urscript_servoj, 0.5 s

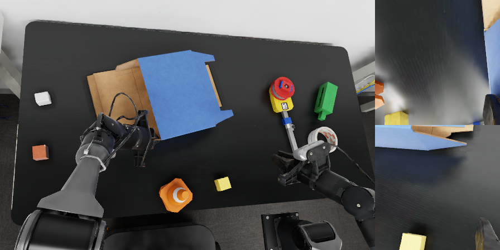R joints 1 49 -25 28 38 -31, 211 -233 188, 55 31 -78, 30 -94 -16, 17. L joints -16 107 -52 -61 41 -49, 304 79 86, 8 -59 -80, 97 -13 19, 3. Camera 163 197 850, 22 -27 -94, -12 -96 25
servoj([0.0194, 0.8629, -0.4437, 0.4874, 0.6657, -0.5338]) # right
rq_move(211) # right
servoj([-0.2873, 1.8595, -0.9063, -1.0609, 0.7169, -0.8635]) # left
rq_move(247) # left

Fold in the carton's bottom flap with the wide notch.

servoj([0.0352, 1.3132, -0.6864, 0.8233, 0.8105, -0.9340]) # right
rq_move(255) # right
servoj([-0.1812, 1.9710, -1.1037, -0.8369, 0.9301, -1.0429]) # left
rq_move(255) # left
